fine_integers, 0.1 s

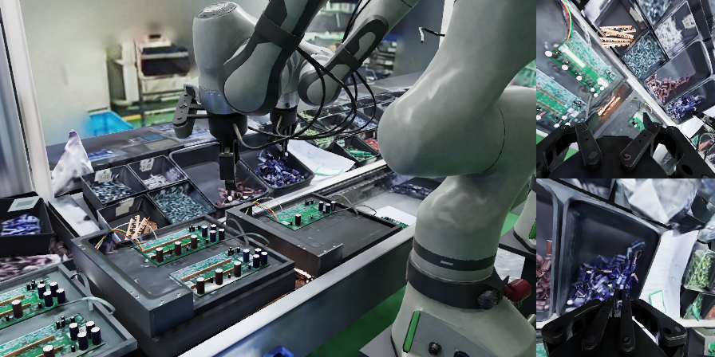R 685 -91 91, 27 -25 -93, 18 -94 30, 11. L 473 269 170, 24 -25 -94, 67 -66 34, 88. Camera -248 848 521, 68 -64 -36, -69 -73 0
68491,-9059,9146,28209,3133,3530,1117,47271,26866,16995,25964,10807,1774,8820

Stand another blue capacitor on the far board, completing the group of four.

66094,-8343,9584,29100,1910,1977,0,47274,26868,16991,25969,10811,1766,8820
